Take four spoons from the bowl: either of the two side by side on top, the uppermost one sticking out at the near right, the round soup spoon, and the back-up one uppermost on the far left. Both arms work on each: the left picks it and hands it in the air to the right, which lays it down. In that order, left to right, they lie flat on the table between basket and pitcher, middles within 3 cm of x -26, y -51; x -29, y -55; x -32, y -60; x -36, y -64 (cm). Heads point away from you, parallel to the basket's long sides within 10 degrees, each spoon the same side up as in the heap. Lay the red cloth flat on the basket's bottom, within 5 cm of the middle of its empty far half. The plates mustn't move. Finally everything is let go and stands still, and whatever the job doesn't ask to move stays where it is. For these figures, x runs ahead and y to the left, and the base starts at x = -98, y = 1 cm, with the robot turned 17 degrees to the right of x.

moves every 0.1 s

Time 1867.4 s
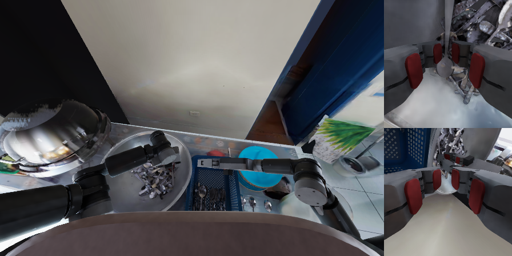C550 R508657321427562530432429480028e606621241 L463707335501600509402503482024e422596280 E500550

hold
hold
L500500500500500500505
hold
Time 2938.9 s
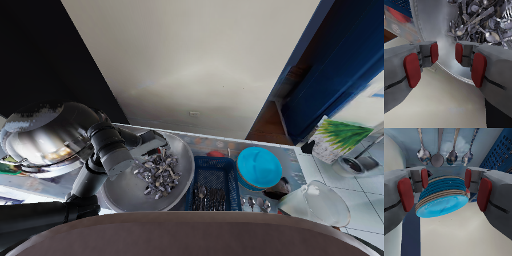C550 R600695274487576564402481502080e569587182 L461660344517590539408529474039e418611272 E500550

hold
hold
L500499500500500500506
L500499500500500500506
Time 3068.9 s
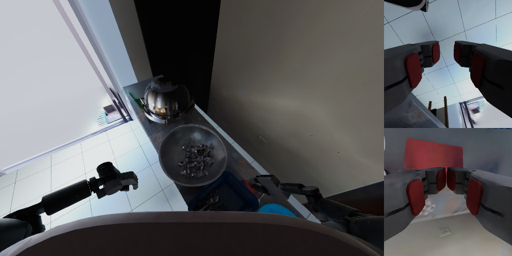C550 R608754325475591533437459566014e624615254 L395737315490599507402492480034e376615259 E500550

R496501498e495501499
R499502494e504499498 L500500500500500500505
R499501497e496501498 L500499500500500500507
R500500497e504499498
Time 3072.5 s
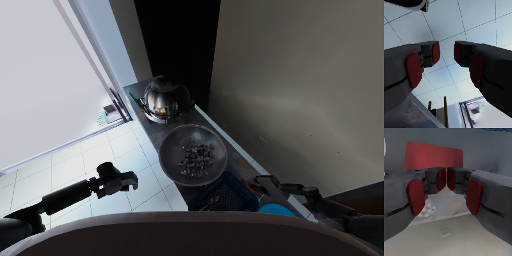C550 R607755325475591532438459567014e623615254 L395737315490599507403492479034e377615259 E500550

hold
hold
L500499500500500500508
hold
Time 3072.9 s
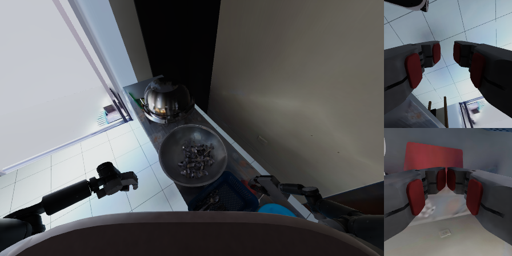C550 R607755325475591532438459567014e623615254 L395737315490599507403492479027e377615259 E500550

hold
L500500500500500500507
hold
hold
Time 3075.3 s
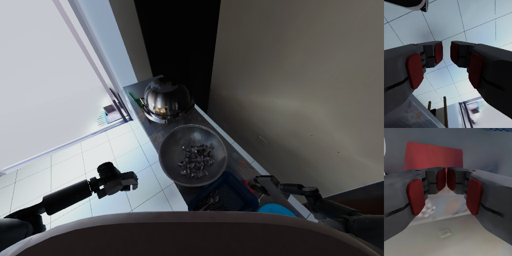C550 R607755325475591532438459567014e623615254 L395737315490599507403491479028e377615259 E500550

L500500500500500500508
hold
hold
L500499500500500500506
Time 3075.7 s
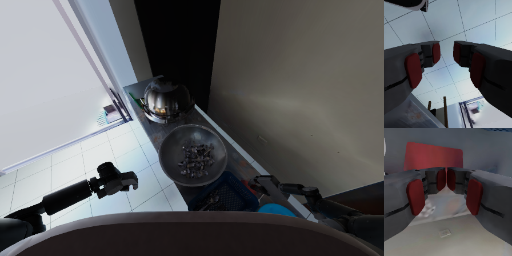C550 R607755325475591532438459567014e623615254 L395737315490599507403491479032e377615259 E500550

hold
hold
L500500500500500500506
L500500500500500500506
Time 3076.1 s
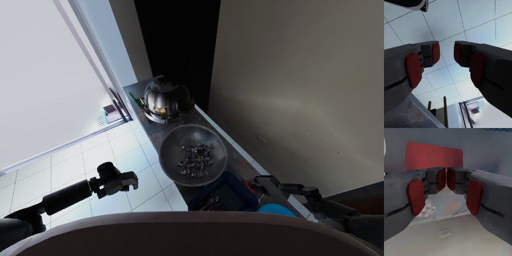C550 R607755325475591532438459567014e623615254 L395737315490599507403491479030e377615259 E500550

hold
hold
R505499503502500501500 L500499500500500500508
R510498507503501502500
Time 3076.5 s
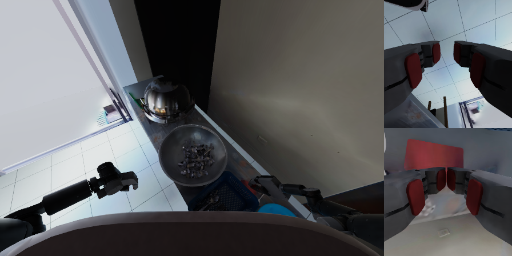C550 R609755325474590534438457566014e623615255 L395737315490599507403491479027e377615259 E500550

R509498506502503503500
R509498507502502503500 L500500500500500500508
R511498507503502503500
R511500506503501502500
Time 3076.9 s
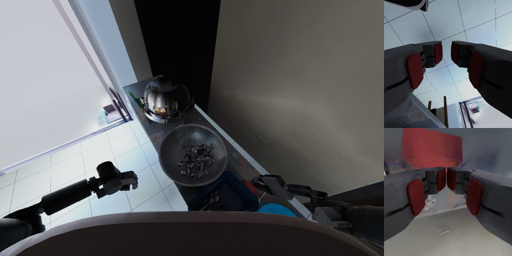C550 R612752328471588538441453565014e623612260 L396736315490599507403491479024e376615259 E500550

R509500505502501503500 L500499500500500500506
R512501506503501503500 L500500500500500500505
R511502505
R510502505502501502500
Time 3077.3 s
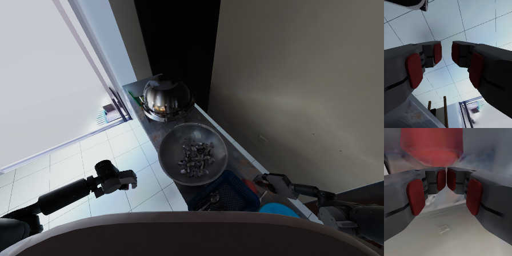C551 R616749329468585541444448564014e626613259 L395734313489599507403491479029e375617257 E500550

R511500506503501503500 L500495500500500500507
R510502505502501502500 L500498500
R511502505502501502500 L500497499
R512501505503501503500 L500494499500500500506
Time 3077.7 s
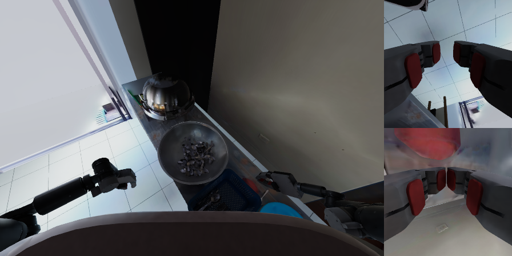C550 R620742332465582546448443563014e629609259 L395727314489599507403491479032e373614258 E500550

R511502504503501502500 L500496500
R510502504503501502537 L500496500
R512501505503501504537 L500494499
R511503503502501502512 L500496500500500500508
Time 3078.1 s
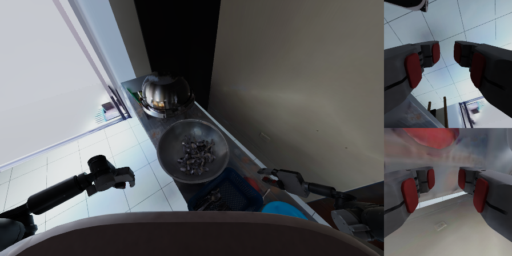C550 R627730337462579549450438560052e636602261 L398716313489599507403491478034e376608257 E500550

R511503503503501502500 L500496501
R512502504504502503500 L499493500
R511504503503501502500 L500495500500500500507
R509503503502501502500 L500495499
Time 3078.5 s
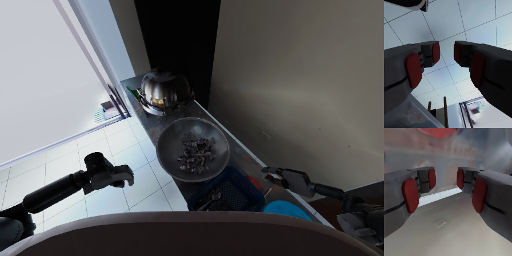C550 R628731334462575555455434560048e633609255 L394717314489599507402491480029e369614259 E500550

R510502503503501503500 L499493499
R511504503503501502500 L500495500500500500506
R509503503503501502500 L500495500500500500505
R508502503503501503500 L500493499
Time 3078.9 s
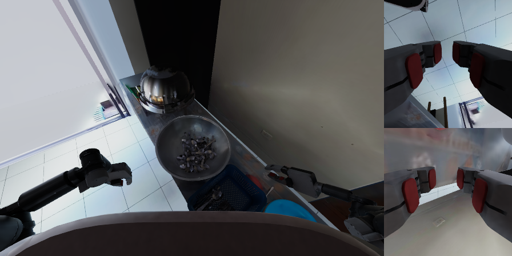C551 R633724337460571558458429557049e639607256 L396710313489599506403491479027e371612259 E500550

R509504502502501502500 L500495500
R508503502501501501500 L499495500500500500506
R506502502502500502500 L499492499
R506503502 L500494500
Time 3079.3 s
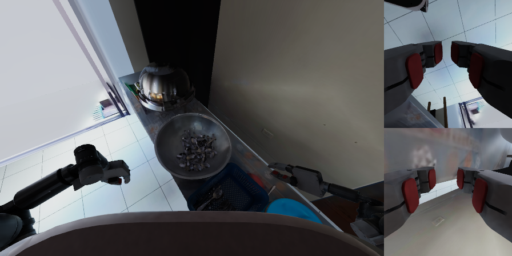C550 R633719340459568560460427555047e638605257 L394704314489599506403491478023e368611261 E500550

R506503501501501501505 L500496500500501500509
R505501502502501501500 L499494499
R504502501 L499494499e497509505
R505503501501500501500 L500497500500500500508
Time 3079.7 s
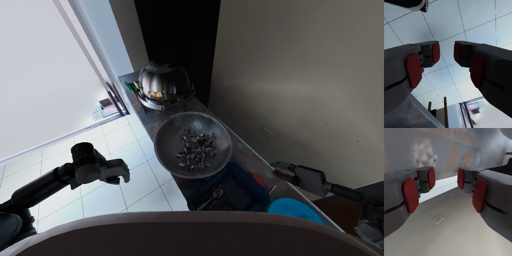C552 R638717338458566562461425554051e643606253 L396701307489599506403491477033e371612255 E500550

R503501501 L500496500
R504502500501501501500 L500498501
R503501500 L500496500500500500506
R502502500501500501505 L500496499500500500505
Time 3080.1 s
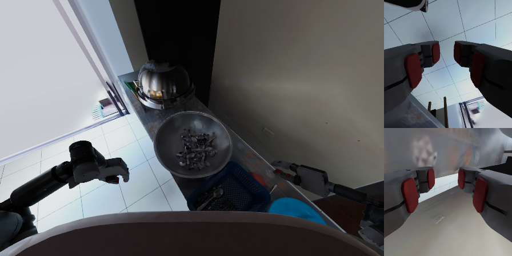C550 R639711338459565564464424554052e642602253 L396695313489599507402491480031e369608262 E500550

R502501501 L500497500
R503502501
R503501501 L500498500500500500509
R503501500501500501500 L500498499
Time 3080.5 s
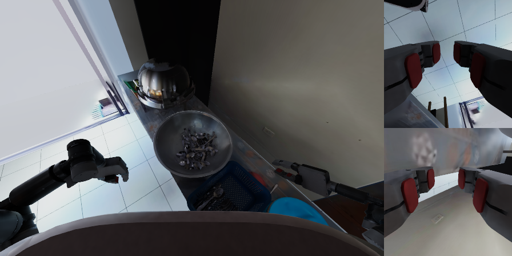C551 R641712338459564565464423553052e644604252 L397696313489599507402491480028e370610263 E500550

R502501500
R503503500 L500500501500500500506e498505502
R503501501501500501500 Le498501502
R502501501 L500498500
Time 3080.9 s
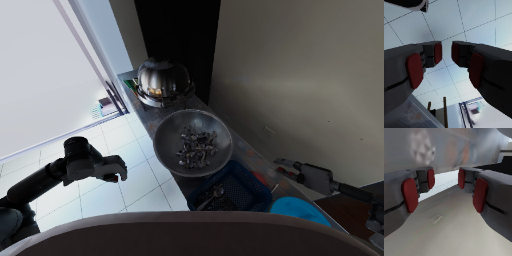C550 R640707341458562566465422552051e643601254 L394691314490599506403491479027e367607265 E500550

R502504499 L500500500501500500506
R502501500500501500500 L500498499500500500505
R501501500500501501505 L500498499
L500498501
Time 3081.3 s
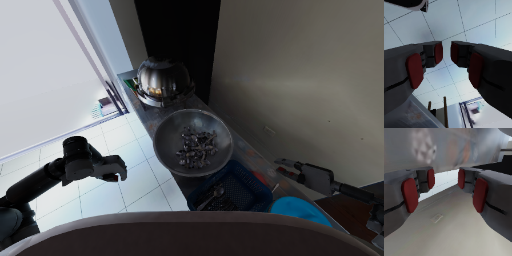C550 R640706341458562566466422552052e643601253 L394690314490599507403491479023e367606265 E500550

L500499500500500500509
hold
hold
L500500500500500500506
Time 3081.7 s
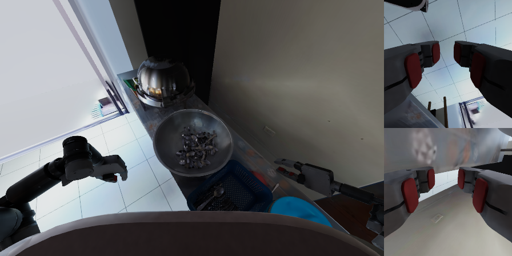C550 R640706341458562566466422552051e643601253 L394689314490599507403491479033e367606265 E500550

hold
hold
L500501500500500500506
L500501500500500500505
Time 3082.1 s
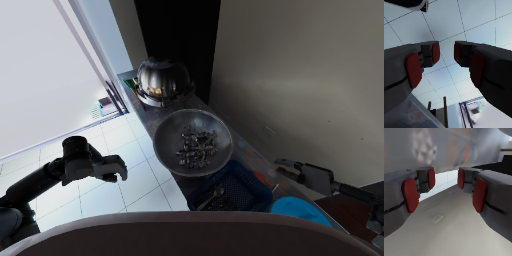C550 R640706340458562566466422552049e643601253 L394689314490599507403491479031e367606265 E500550

hold
hold
L500501500500500500509
hold
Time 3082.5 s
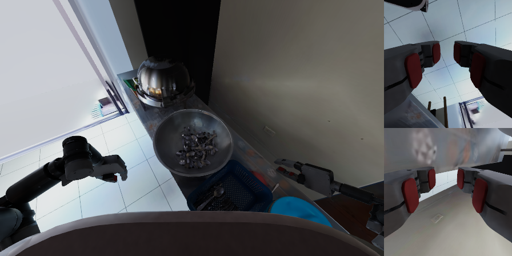C550 R640706341458562566466422552048e643601253 L394689314490599507403491479032e367606265 E500550

hold
L500500500500500500506
hold
hold
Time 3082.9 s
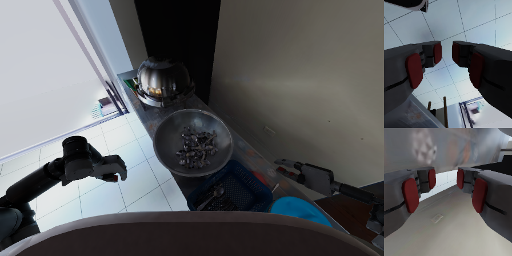C550 R640706341458562566466422552049e643601253 L394689314490599507403491479027e367606265 E500550

L500501500500500500505
L500501500500500500506
hold
hold
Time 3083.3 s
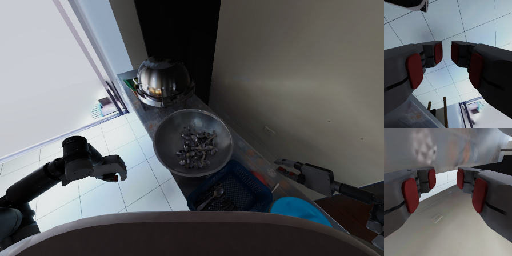C550 R640706341458562566466422552047e643601253 L394689314490599507403491479023e367606265 E500550

L500500500500500500508
hold
hold
L500501500500500500507
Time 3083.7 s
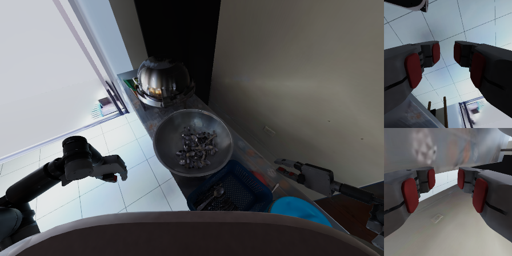C550 R640706341458562566466422552050e643601253 L394689314489599507403491479033e367606265 E500550

hold
hold
L500501500500500500506
hold
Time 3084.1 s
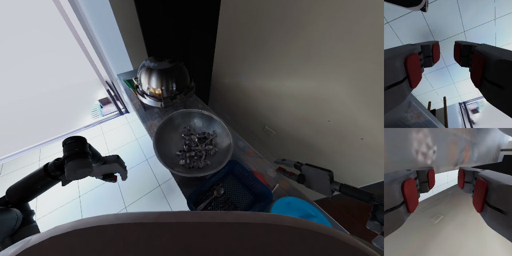C550 R640706340458562566466422552052e643601253 L394689314489599507403491479030e367606265 E500550

hold
hold
L500500500500500500507
hold
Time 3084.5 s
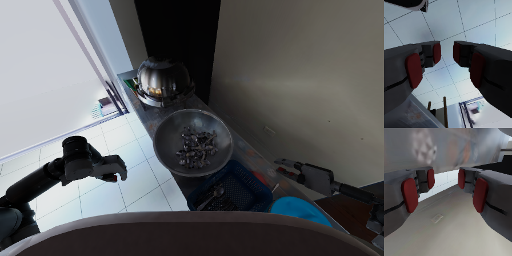C550 R640706340458562566466422552052e643601253 L394689314489599507403491479026e367606265 E500550

hold
L501501500500500500509
hold
hold
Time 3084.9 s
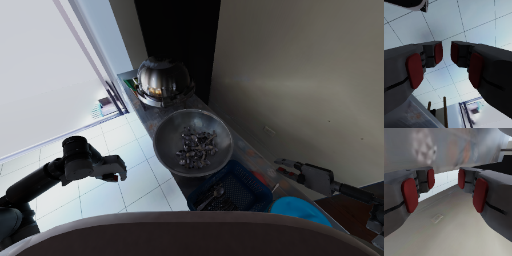C550 R640706340458562566466422552051e643601253 L394689314489599507403491479028e367606265 E500550

L500501500500500500507
hold
R500501500501499500505
L500500500500500500506
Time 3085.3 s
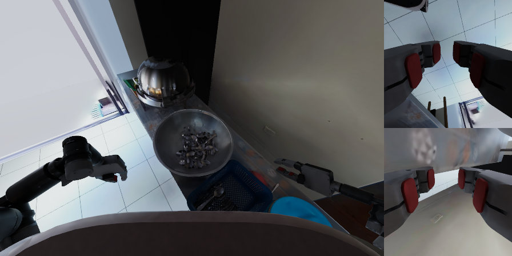C550 R640706341458562566466422552051e643601253 L394689314489599506403491479032e367606265 E500550

L500500500500500500506
hold
R501500500500500500505
L500501501500500500507
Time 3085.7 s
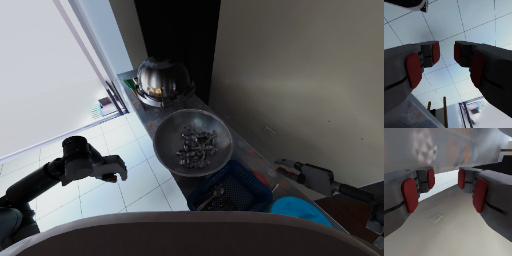C550 R640706340458562566466422552052e643601253 L394689314489599506403491479034e367606265 E500550

hold
hold
L500500500500500500507
hold
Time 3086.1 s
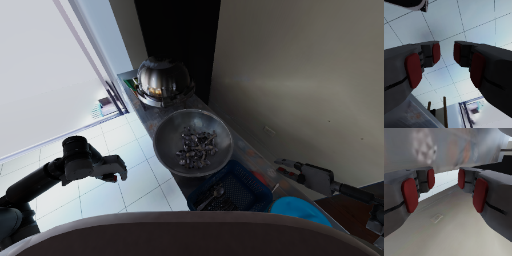C550 R640706340458562566466422552050e643601253 L394689314489599507403491479028e367606265 E500550

hold
L500501500500500500506
L500501500500500500506
hold
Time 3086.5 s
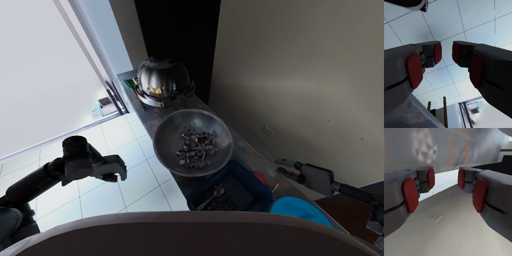C550 R640706340458562566466422552050e643601253 L394689314489599507403491479026e367606265 E500550

hold
L500501500500500500508
hold
hold
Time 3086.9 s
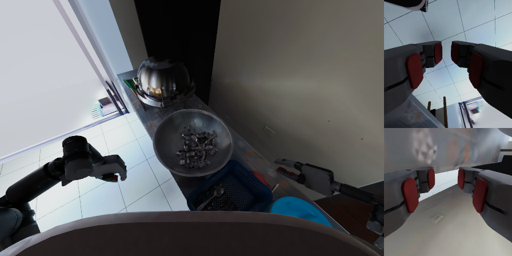C550 R640706340458562566466422552049e643601253 L394689314489599507403491479029e367606265 E500550

L500500500500500500507
hold
hold
L500501500500500500506
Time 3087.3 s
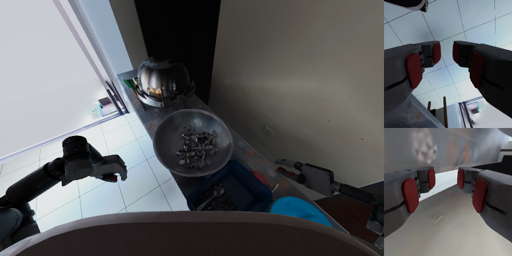C550 R640706340458562566466422552048e643601253 L394689314489599507403491479031e367606265 E500550

L500501500500500500506
R500501500500500500505
R500501501e500500500
R502500505501500499500e502499500 L500501500500500500508
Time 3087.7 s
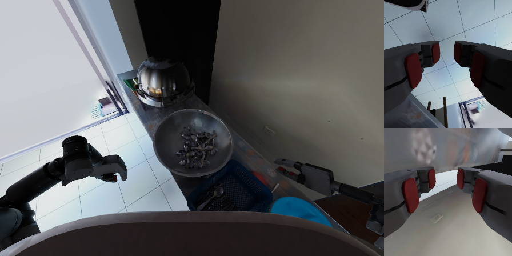C550 R640706341458562566465422552048e643601253 L394689314489599507403491479032e367606265 E500550

R504499510501500497500e504498499
R505498514501499496500e506496499
R505496518502499496500e506495500 L501500500500500500509
R506495521502499495500e507494499
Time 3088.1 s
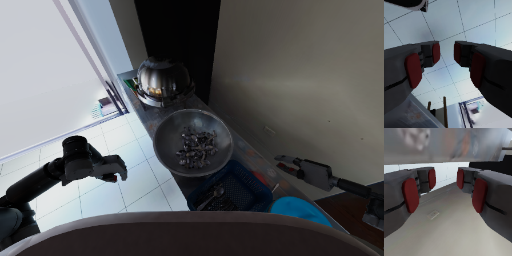C550 R643705348461563567460423550049e646599253 L394689314489599507403491479028e367606265 E500550

R504494523502499494505e509492497
R503493524502500494500e510492494 L500501500500500500506
R499492524501500495500e509491497
R496492522501499495500e509489500
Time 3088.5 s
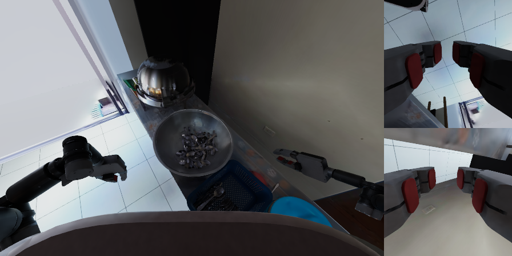C550 R644701358467565569453425548050e650594252 L394689314489599507403491479026e367606265 E500550

R492492520500499495500e510487499
R488493515499499496500e511486498 L500501500500500500506
R484494510498499496500e511485498
R481497504496500496500e511485497
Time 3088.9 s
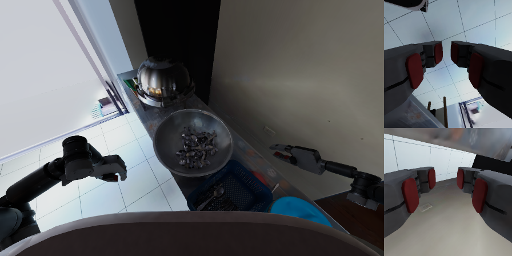C550 R638699364471568567448430549050e654588252 L394689314489599507403491479028e367606265 E500550

R477498497495500497500e510485498 L500500500500500500507
R474500490494499498500e509484499
R473503483493499498500e508485500
R472504477492499498500e508485500 L500501500500500500507
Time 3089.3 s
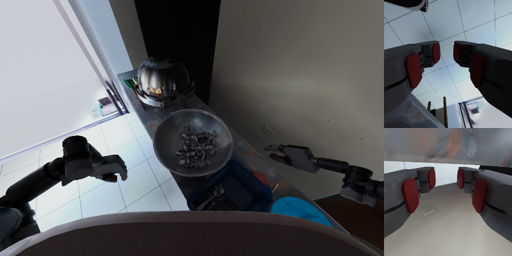C550 R628699360473575560445437555050e658582251 L394689314489599507403491479033e367606265 E500550

R471505470491498499500e507485500
R472504466490498499500e506485501
R475504463490498498500e505486501 L500501500500500500505
R475503461490498498500e505488501
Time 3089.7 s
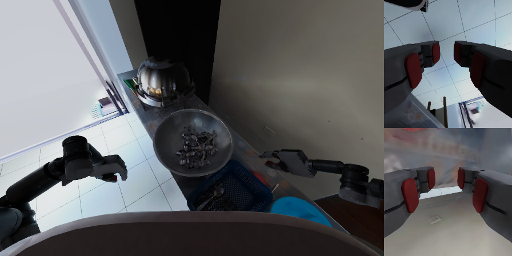C550 R618700348473583549442445561050e660576252 L394689314489599507403491479033e367606265 E500550

R479504460490498498500e504489501
R481502463491498499500e503490501 L500500500500500500505
R485501467493498499500e502492501 L500500500500500500506
R489501473494498499500e502494500
